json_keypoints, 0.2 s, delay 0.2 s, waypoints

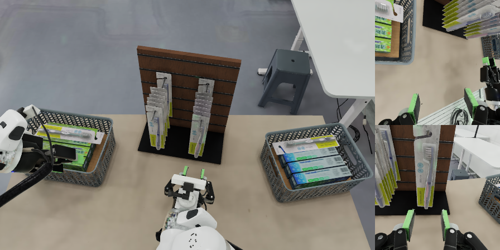R 528 -49 189, 95 -21 -25, -21 -98 1, 40. L 507 276 281, 26 -55 -79, 0 -82 57, 70. Camera 146 5 956, 59 -4 -81, -2 -100 3
{"right": {"points": [414.5, -24.0, 218.6, 534.5, -19.9, 189.1, 521.8, -78.1, 189.4]}, "left": {"points": [475.7, 342.2, 376.3, 507.2, 239.3, 306.7, 506.9, 313.2, 255.5]}}

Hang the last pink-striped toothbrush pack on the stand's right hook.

{"done": true}
